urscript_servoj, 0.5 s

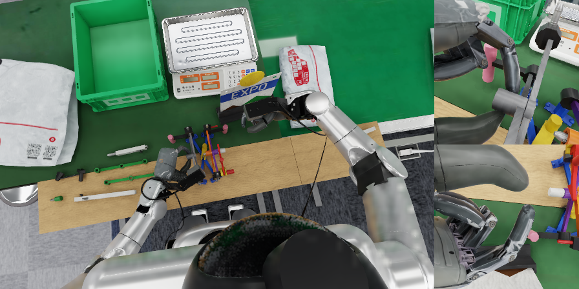R joints -49 -26 51 -71 -27 55 16, 376 -110 207, -70 55 -45, 69 38 -61, 18, tips 64 142 100, 66 140 131, 26 100 80, 23 99 84, 8 124 87. L joints -5 8 -38 -75 -46 18 -3, 330 84 86, 35 -61 -72, -92 -7 -38, 16, tips 37 -137 104, 22 -134 144, -11 -109 87, -17 -111 85, -26 -133 88. Camera 155 10 1008, 22 -3 -98, -13 -99 0
servoj([-0.8634, -0.4578, 0.8888, -1.2464, -0.4697, 0.9529, 0.2836]) # right
rq_move(211) # right
set_thumb([0.064, 0.142, 0.100]) # right
set_index([0.066, 0.140, 0.131]) # right
set_middle([0.026, 0.100, 0.080]) # right
set_ring([0.023, 0.099, 0.084]) # right
set_little([0.008, 0.124, 0.087]) # right
servoj([-0.0841, 0.1471, -0.6587, -1.3119, -0.8001, 0.3189, -0.0465]) # left
rq_move(217) # left
set_thumb([0.037, -0.137, 0.104]) # left
set_index([0.022, -0.134, 0.144]) # left
set_middle([-0.011, -0.109, 0.087]) # left
set_ring([-0.017, -0.111, 0.085]) # left
set_little([-0.026, -0.133, 0.088]) # left

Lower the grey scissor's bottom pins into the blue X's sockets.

rq_move(201) # right
set_index([0.066, 0.139, 0.130]) # right
servoj([-0.1011, 0.1236, -0.6569, -1.2261, -0.7935, 0.3582, -0.0899]) # left
rq_move(255) # left
set_thumb([0.038, -0.136, 0.105]) # left
